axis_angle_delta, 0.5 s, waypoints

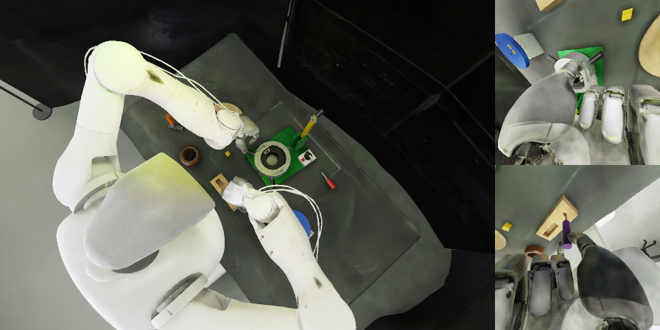R 249 -26 138, -2 5 -100, -3 -100 -5, 15, tips -46 -84 195, -43 -106 195, -27 -77 97, -7 -79 92, 11 -87 82. L 418 92 131, -22 -17 -96, 89 37 -26, 26, tips -47 76 195, -48 112 195, -27 78 99, -5 79 94, 13 85 84. Camera 222 -158 1119, 14 19 -97, 75 -66 -2

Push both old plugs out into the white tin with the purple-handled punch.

right position: 5.2 -15.3 6.7; rotation: 0.06 0.09 -0.99 33.8; gripper: 0.0; thumb: 0.0 0.0 0.0; index: 0.0 0.0 0.0
left position: 0.0 0.0 0.0; rotation: 0.26 -0.87 0.42 0.1; gripper: 2.6; index: 0.0 0.0 0.0
